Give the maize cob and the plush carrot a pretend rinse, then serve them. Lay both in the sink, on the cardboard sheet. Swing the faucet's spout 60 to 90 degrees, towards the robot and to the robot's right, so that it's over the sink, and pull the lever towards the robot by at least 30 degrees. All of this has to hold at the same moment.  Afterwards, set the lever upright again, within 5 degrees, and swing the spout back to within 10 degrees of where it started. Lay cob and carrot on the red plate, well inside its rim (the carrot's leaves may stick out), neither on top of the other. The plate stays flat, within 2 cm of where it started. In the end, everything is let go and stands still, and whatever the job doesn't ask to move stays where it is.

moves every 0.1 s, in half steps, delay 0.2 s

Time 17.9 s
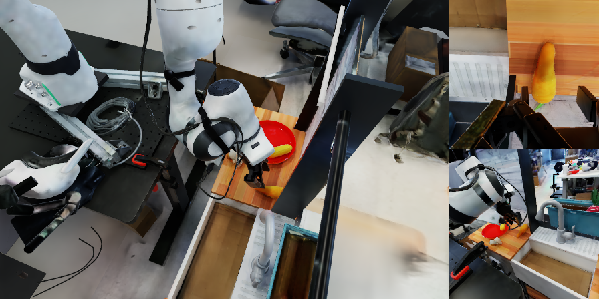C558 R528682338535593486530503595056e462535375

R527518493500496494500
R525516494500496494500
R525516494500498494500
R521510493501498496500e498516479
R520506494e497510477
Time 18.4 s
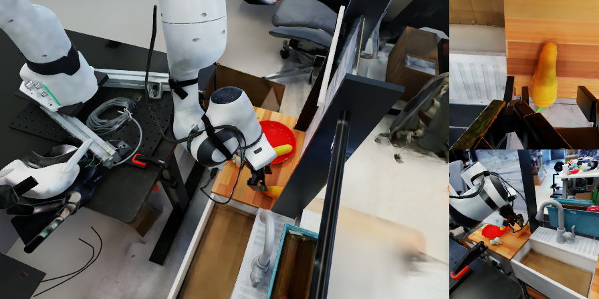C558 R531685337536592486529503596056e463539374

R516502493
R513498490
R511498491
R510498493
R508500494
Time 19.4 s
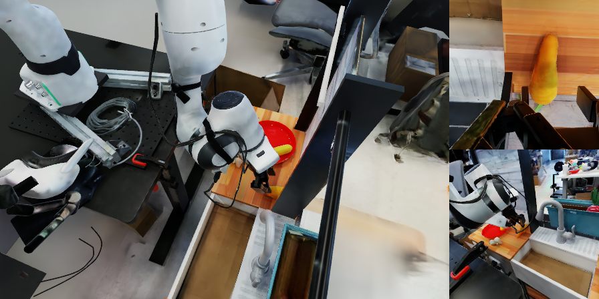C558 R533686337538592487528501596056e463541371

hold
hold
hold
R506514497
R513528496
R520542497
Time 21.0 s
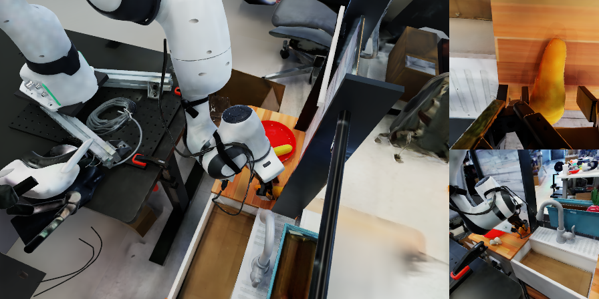C558 R538698336537592487529502596056e464552368

R506510497
R504506499
R501502499
R500502500
hold
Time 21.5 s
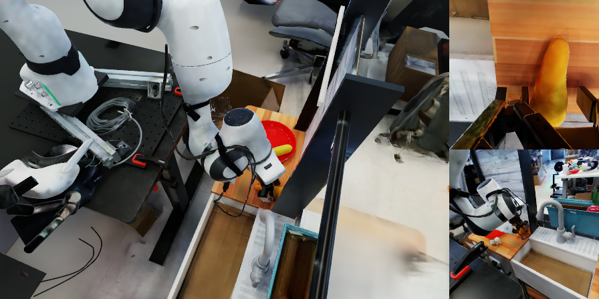C558 R539699335538592487529502596056e464554367

R500502500499500499460
R500500500499500499460
R501500501499500499460e501500501
R501498501499498499460e501498501
R497500506500498500465
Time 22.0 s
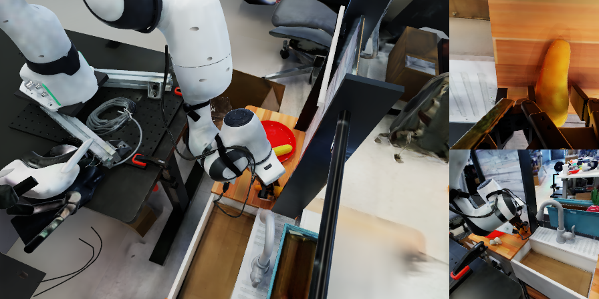C558 R539699334538591486529502596035e464555367

R490500510501500501474
R489500509501500501475
R489502509503500500475
R489502509
R489500509
R489500509
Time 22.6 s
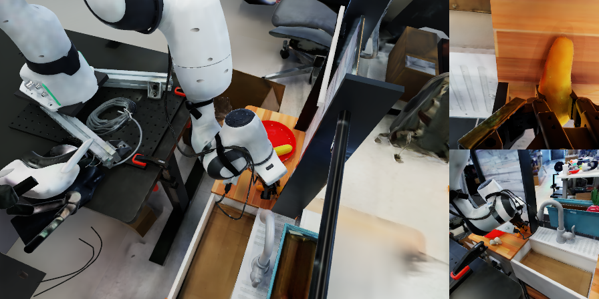C558 R540699334539591486529502596025e464555367

R490500507
R490500507
R492500506
R494500503
R496500501
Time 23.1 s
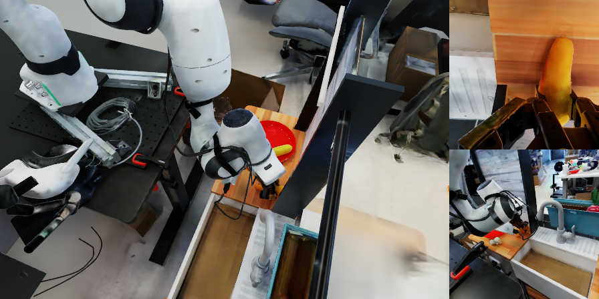C558 R539699335539591487528501596025e464555367

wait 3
R501500496
R489486500500504503490
R479474504500508503490
R455444512501516504490
R439414516503524506490
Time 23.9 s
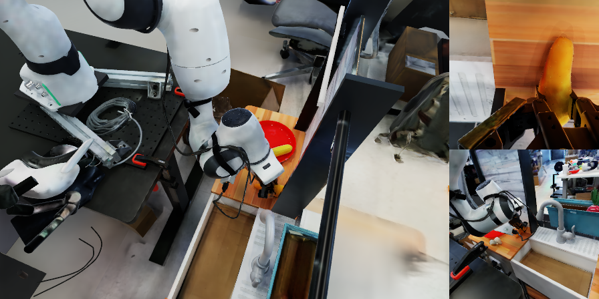C558 R537699336538592488529501596025e464552368

R421388503503532506490
R407372489504540504490
R411390460504540504490
R419416440506540503490
R432442424504538501490
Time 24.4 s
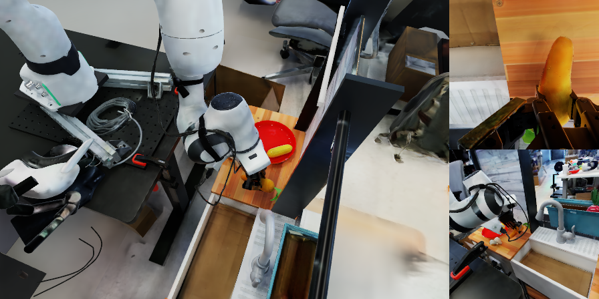C558 R522687336531594485545500589025e462538370

R446468410503534503490
R458484403503532503490
R471494401504530501490
R480498401503528500490
R485500398503526500490
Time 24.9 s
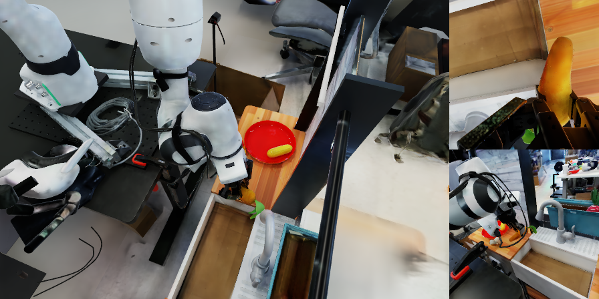C558 R509685322524596483560500580025e456531362

R489502394500524500490
R491506393500522500490
R489508388500522500490
R488514390500520500490
R488520387500520500490
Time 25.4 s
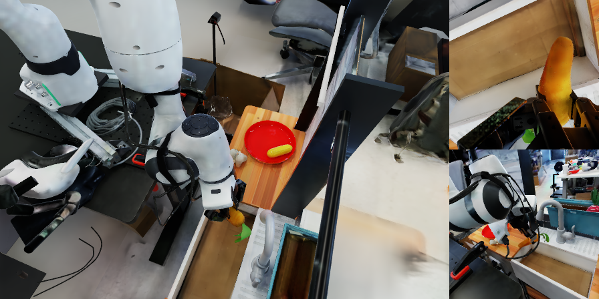C558 R501686307519597482571499570025e449532349

R486524386500520500490
R486528386500520500490
R486540388499518501490
R489550391497518500490e476568451
R492560397497518500490
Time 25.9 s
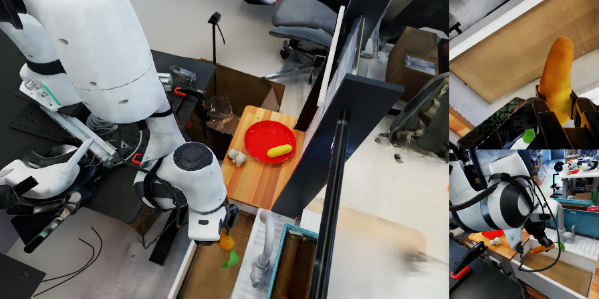C558 R494690291514598483579499561025e441536338

R498578411497516500490
R504590425499514499490
R509596433497510497490
R514574443497508497490
R517570452494506497490
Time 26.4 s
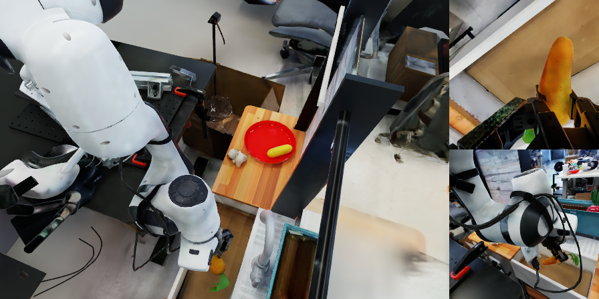C558 R490703282511598484583500555025e438547332

R518560456494504497490e508578500
R520556460493504499490
R520550463493504499490
R520544466493502499490
R520536466493502499490
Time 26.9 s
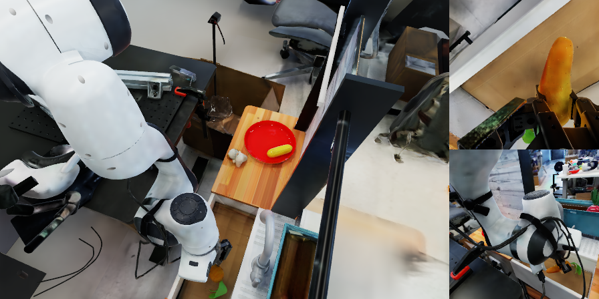C558 R490712280511598484584499554025e438557330

R517530466493502499490
R517526466493502499490
R515524467493502499490
R515524467493502499490
R514522469493502499490
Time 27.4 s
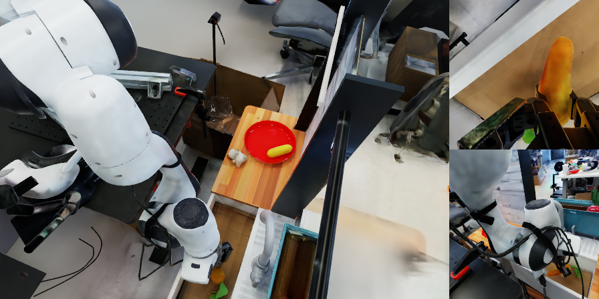C558 R490717280512598484584499554025e438563330

R514516469493502499490
R514512469493502499490
R514506469493502499490
R514504469493502499490
R513502470494502500490
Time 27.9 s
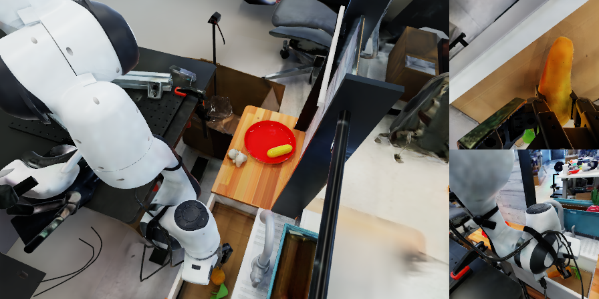C558 R491720280512598484584499554025e438565330

R513502470494502500490
R510502476
R507504482
R501504490
R499502496
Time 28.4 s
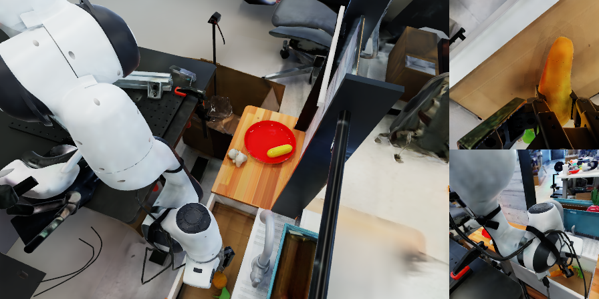C558 R492720277512598482585499553025e438567331

hold
hold
hold
hold
hold
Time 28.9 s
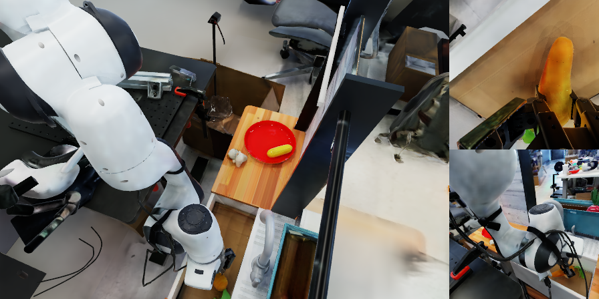C558 R492720276512598481585500553025e438568331

hold
hold
hold
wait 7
R499500501500500500529
R499502501500500500529
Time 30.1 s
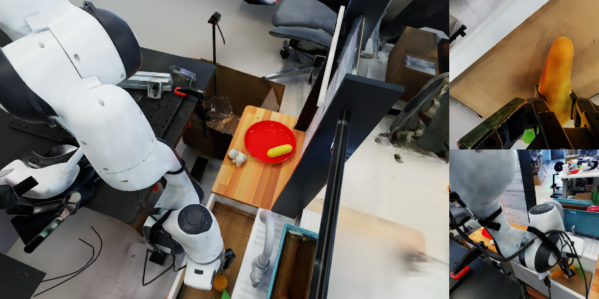C558 R492720276512598481585500553025e438568331

R499504501500500500529
R499504501500498500520
R499504501500498500512
R499502501
R499484501
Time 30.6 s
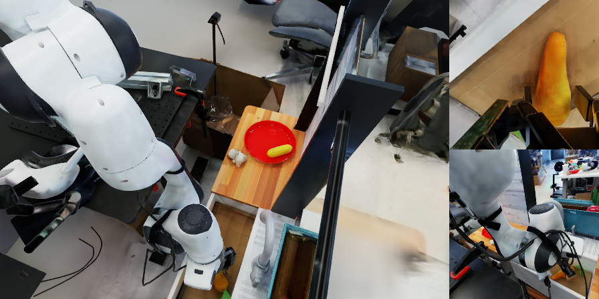C558 R492720276512598481585500553054e438567331

R500464503
R500424503
R501388504
R513368530499488501500
R522360558497480503500
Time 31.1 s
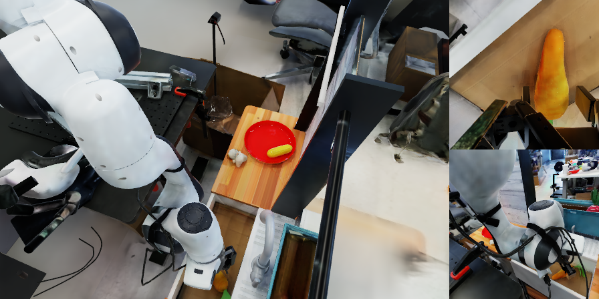C558 R493714275512597481585500553054e439561332

R527392586499470504500
R530426600499466504500
R532456604499464504500
R519478572497472503500
R522486566496470501500
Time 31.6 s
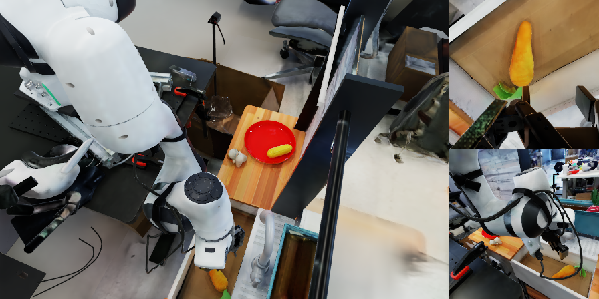C558 R500696287512598482577502564054e443544337

R529486565496468501500
R539484575494464500500
R532484556496472499500
R534484559496470499500
R537482562497466500500
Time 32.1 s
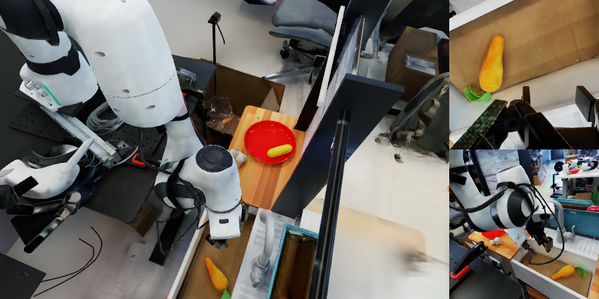C558 R505695301513598483565505576054e448540344

R543482573497462500500
R533484555497468500500
R536484561497468500500
R539484563496464501500
R543482573496460501500
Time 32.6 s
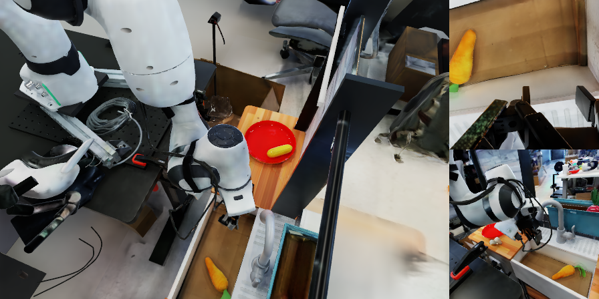C558 R511693313514598484553507585054e452538351

R533484555497468500500
R534484559496468501500
R536484561496466501500e517488539
R542484572494460503500
R533486555496468501500
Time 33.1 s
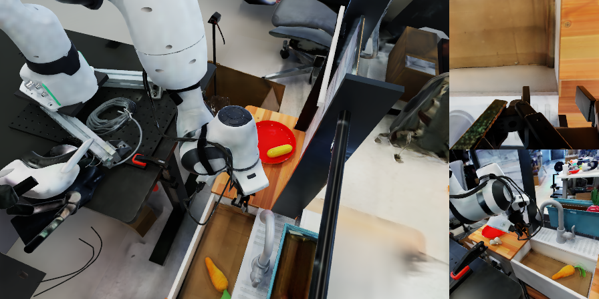C558 R517691326515598485538508592054e456536357

R536486561496468501500
R536486561496468501500
R541484569494464503500
R533486552497470503500
R534486559496468504500
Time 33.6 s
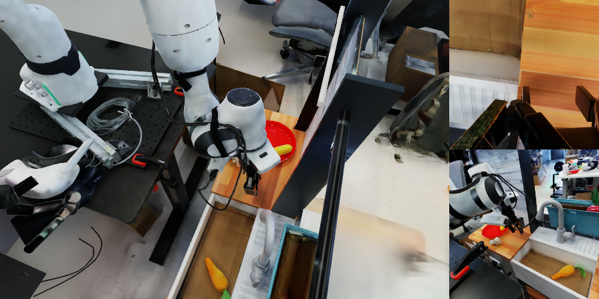C558 R524690338517598486520510597054e458534364

R539486563496466504500
R544484575496462504500
R537488556497470503500
R543488559496468501500
R547488560494464503500
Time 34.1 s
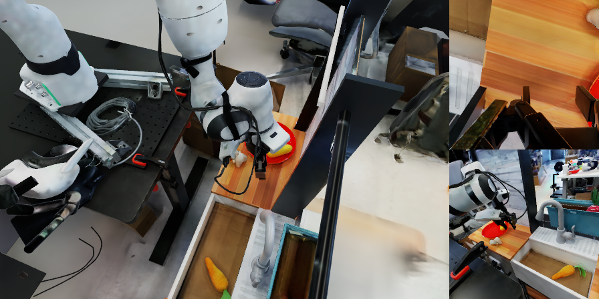C558 R529688352517598488504512599054e460533370

R553488569494462503500
R547490555494468503500
R546490551496470501500
R543490542496472501500
R541492538496474501500
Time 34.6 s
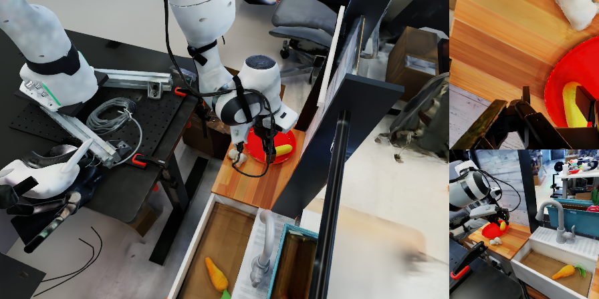C558 R535686364517598489486514598054e461532374

R538492535496476501500
R537494531497478500500
R533494524497480500500
R530496518497484500500
R528498514497484500500
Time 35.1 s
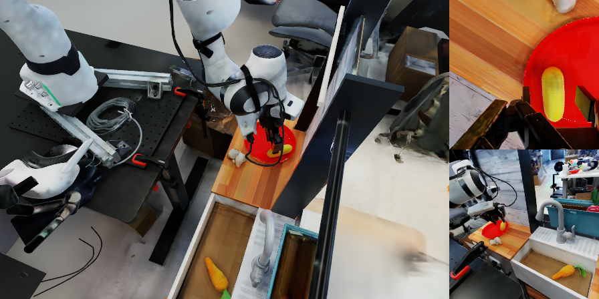C558 R538685371517598490477514596054e461532375

R528498514497486500500
R528498517497486500500
R528498517499486499500
R526500511499486499500
R523500505499488499500
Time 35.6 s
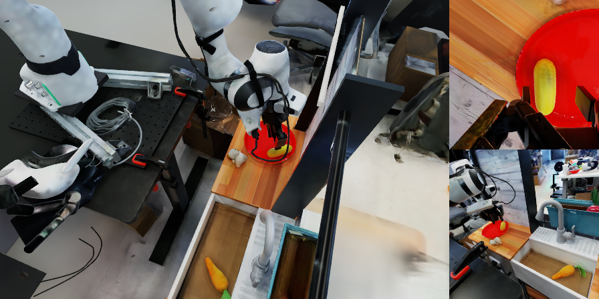C558 R540684374517598490473514595054e461532376

R521502501499490499500
R521502498499492499500
R521502498499492499500
R521502498499492499500
R518502498499494499500
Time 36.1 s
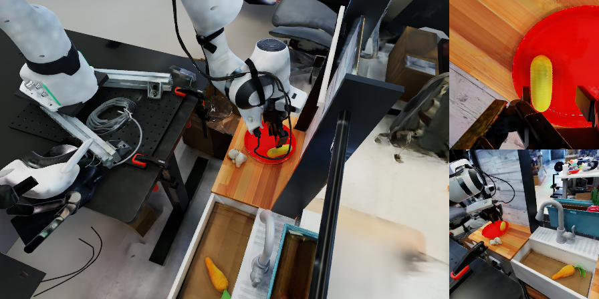C558 R540684374517598490471515594054e461532376

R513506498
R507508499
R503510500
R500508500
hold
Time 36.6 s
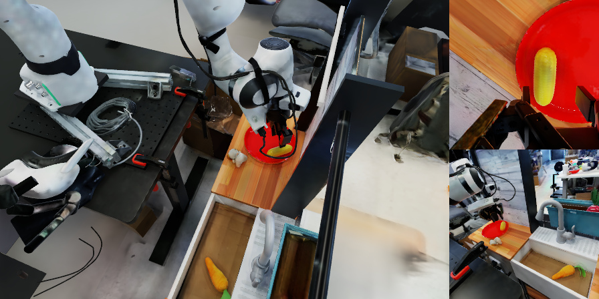C558 R543684374517598490468516594054e462533375

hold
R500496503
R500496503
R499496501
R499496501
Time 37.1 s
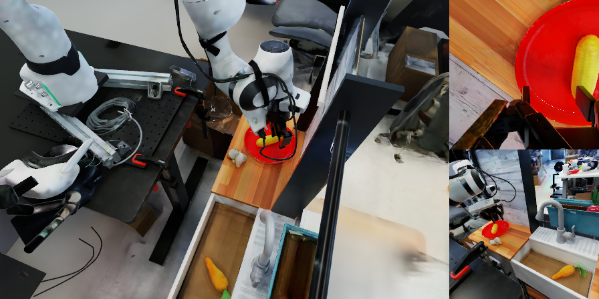C558 R543685374517598490468515594054e462534375

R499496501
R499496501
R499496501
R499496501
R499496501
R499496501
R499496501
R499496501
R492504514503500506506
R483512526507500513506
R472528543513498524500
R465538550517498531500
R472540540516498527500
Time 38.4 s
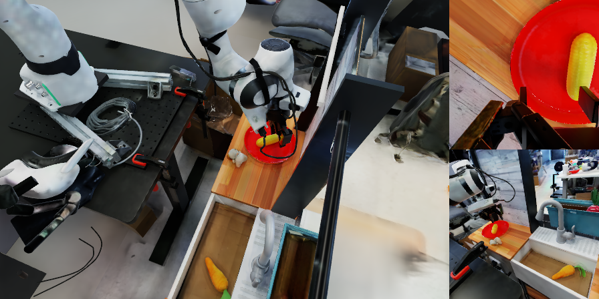C558 R541685377514599491467513594060e462535374

R485550527514500520500
R493556516511500514500
R496558510509500511500
R499556510507500510500
R501546507507502507500
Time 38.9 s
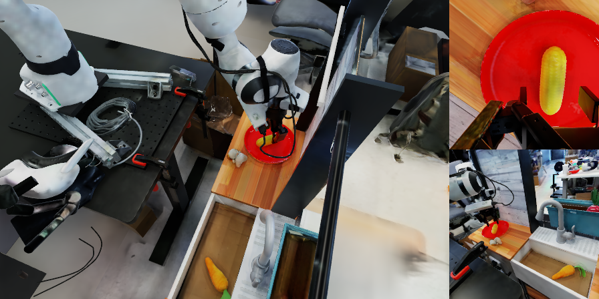C558 R537690383503600497464504593060e462538370

R503540506506502506500
R504536501506502506500
R504534501504502504500
R504536501504502504500
R503534500504502504500
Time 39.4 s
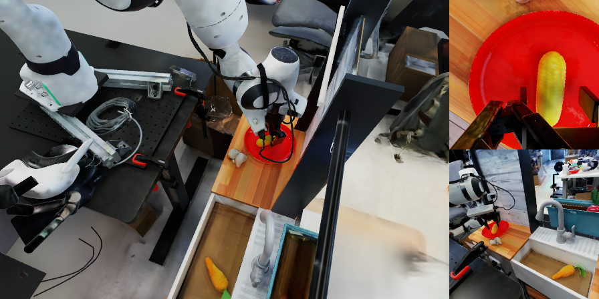C558 R537695384502600498464502593060e463542370

R503530500504502504500
R503524500
R503520500504502504492
R503516500503502503492
R503516500503502503491
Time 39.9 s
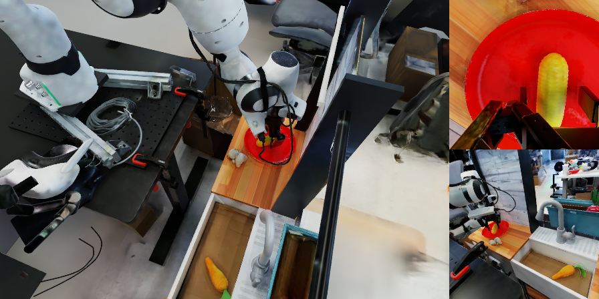C558 R537697384501600499464502593057e463545369

R501516501
R501512501501500504460
R501506501501500501460
R501502501501500501460
R500502497500500500464
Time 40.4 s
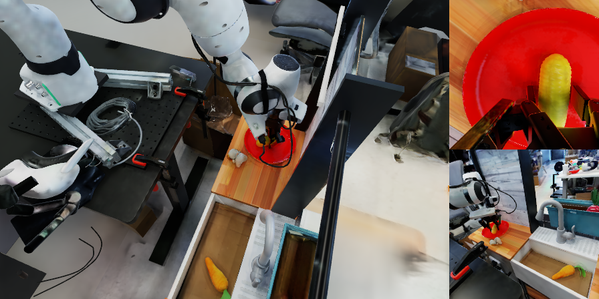C558 R537699384500600500465500594036e463547369

R497502497500500500469
R497502497500500500469
R497502497500500500469
R497502497
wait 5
R497484500500506500490
R497464500500512500490
R494430492500526500490
R490396487500540500490
R479378470499550501490
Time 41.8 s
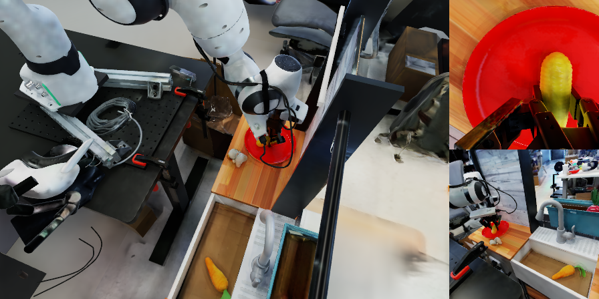C558 R538697383500600501470499595031e462544368

R464374456499554501490
R447396440497552503490
R436422428497550503490
R436444434497544503490
R439462431499540501490
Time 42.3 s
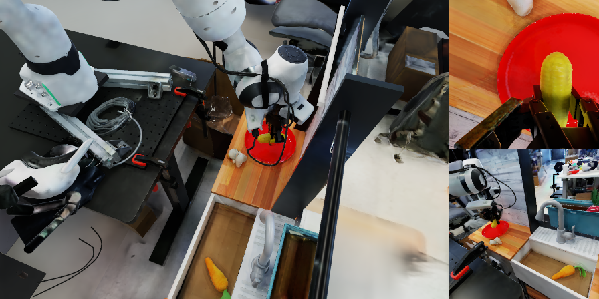C558 R534684372500600501498499600031e458534365

R444474431499540499490
R449478427497540497490
R461478448497530497490
R463478447497530497490
R464478442499532496490
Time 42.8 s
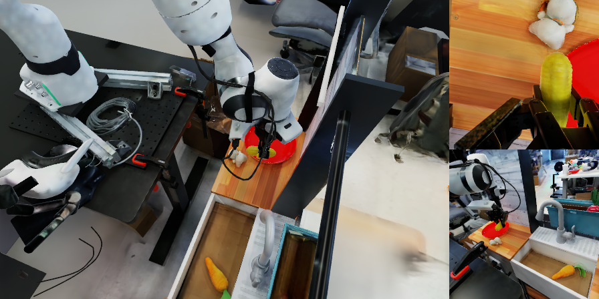C558 R525684359498600501517499599031e455530360

R461478431499536496490
R469476446499530496490
R467478442497530494490
R467480439496532496490
R464482431497536497490
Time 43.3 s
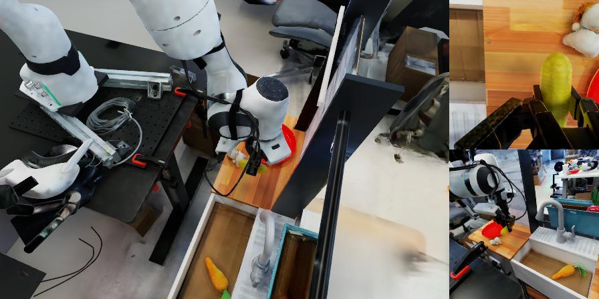C558 R519686347498600502532499595031e452530355

R473478448497530497490
R473480445499530496490
R471484441497532494490
R466488430497536494490
R474488446497530494490
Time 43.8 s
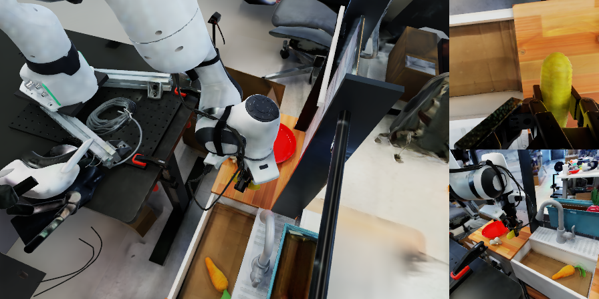C558 R513687335498600501546500589031e449530350

R476492442499530496490
R477496441499534496490
R474500429499538496490
R484498445497530497490
R487504436496530496490
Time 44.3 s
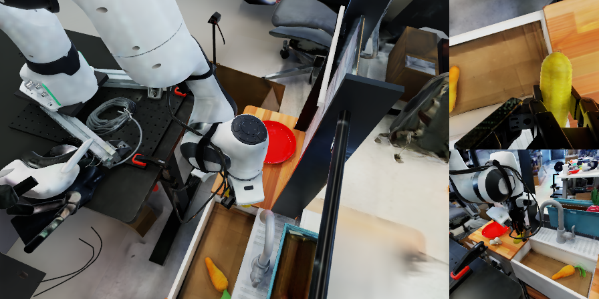C558 R506688322498600502561500579031e446531346

R488508432496532496490
R485514421497536494490
R494508438497528494490
R494522438497528494490e500528486
R495536439496528496490e504540487
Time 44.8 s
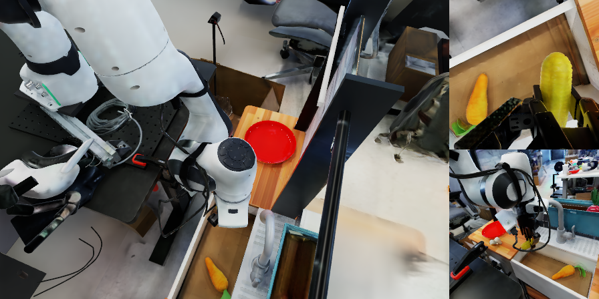C558 R499691310498600502573500569031e443534341

R495548436496528496490
R500566443496524496490
R504580450496520496490
R510586459496518496490
R517566469494514494490
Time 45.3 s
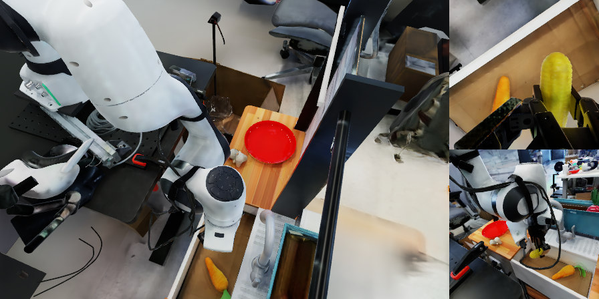C558 R494700301498600502581500559031e442542337

R522558477494512494490
R524550481494510494490
R524542484494508494490
R524538484494508494490
R523532486494506497490
